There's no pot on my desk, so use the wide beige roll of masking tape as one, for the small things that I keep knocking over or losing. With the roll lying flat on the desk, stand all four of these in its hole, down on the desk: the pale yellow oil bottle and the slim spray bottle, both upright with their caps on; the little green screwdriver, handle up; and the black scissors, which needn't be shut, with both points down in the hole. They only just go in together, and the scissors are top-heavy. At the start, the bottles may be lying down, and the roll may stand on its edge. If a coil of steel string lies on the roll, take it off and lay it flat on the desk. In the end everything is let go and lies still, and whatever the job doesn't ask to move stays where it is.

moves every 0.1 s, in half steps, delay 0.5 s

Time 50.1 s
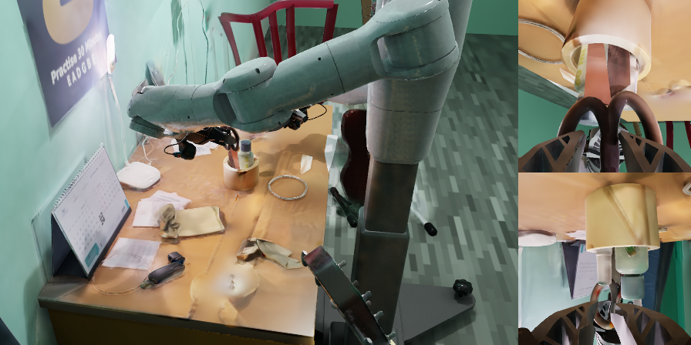C533 R501679579432524431570494429016e602646572 L483674553560557556427510568024e501605475

L472508462492510519500
L478494477495516532500
L482488482493522546500
L487476481492530554500e479394437
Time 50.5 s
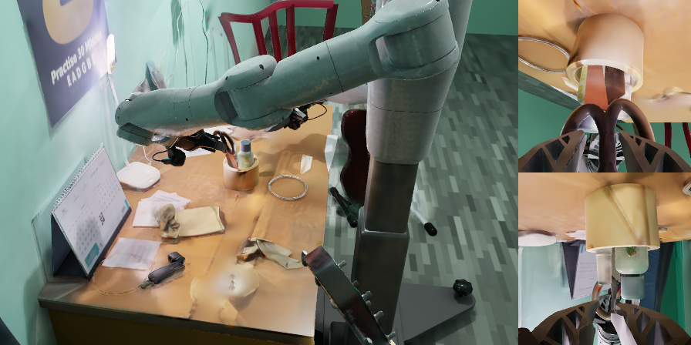C533 R501679579432524431570494429016e602646572 L477675549560555559426508567024e501604477

L489472482492534560500e489390447
L488476476490532555500
L492476485493526546500
L497486491495516532500
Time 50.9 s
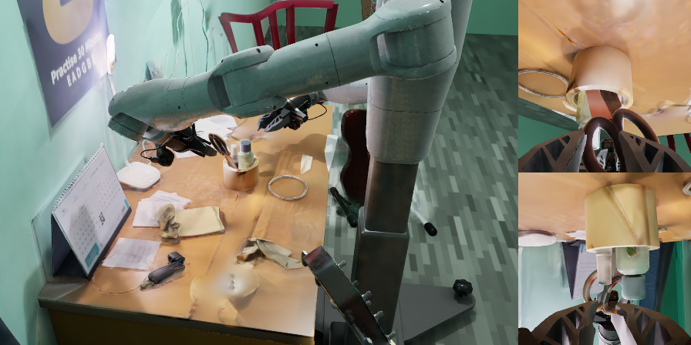C533 R501679579432524431570494429016e602646572 L471675543550571549433496574024e499595473

L500490494499510518500
L500498494500506508500
hold
hold
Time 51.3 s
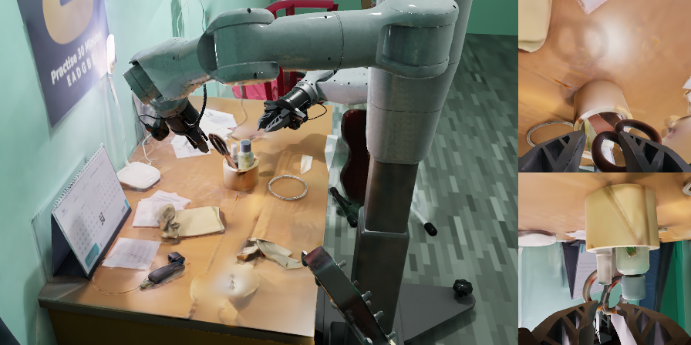C533 R501679579432524431570494429016e602646572 L468671540526589536456477587024e497579463

hold
hold
hold
hold
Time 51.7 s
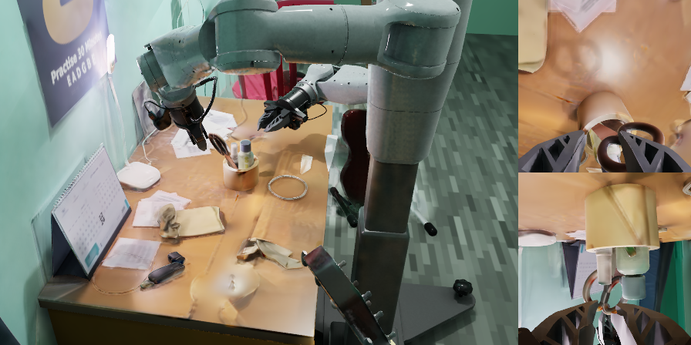C533 R501679579432524431570494429016e602646572 L468669539521591535462475589024e498574461

hold
hold
hold
hold
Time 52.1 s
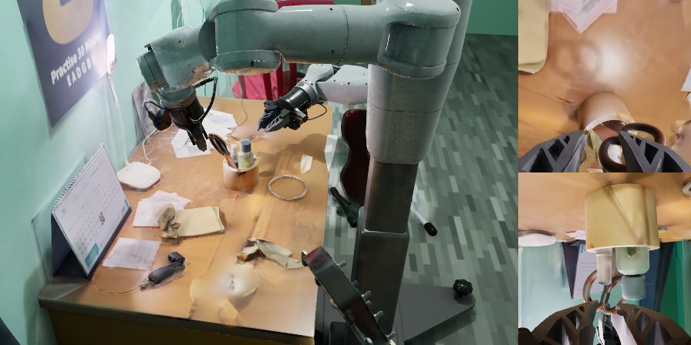C533 R501679579432524431570494429016e602646572 L468670539521591535462475589024e498574461

hold
hold
hold
hold
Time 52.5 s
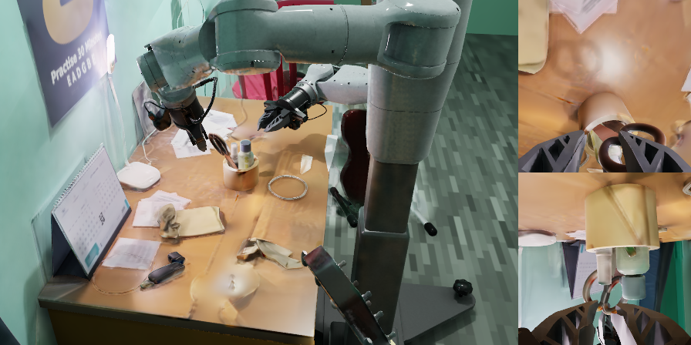C533 R501679579432524431570494429016e602646572 L468670539521591535462475589024e498574461

hold
hold
hold
hold
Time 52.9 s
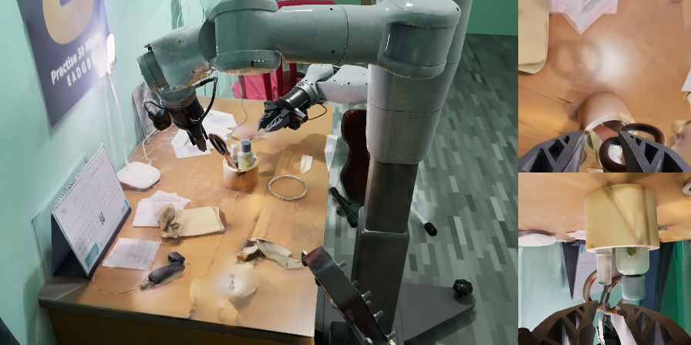C533 R501679579432524431570494429016e602646572 L468670539521591535462475589024e498574461

done
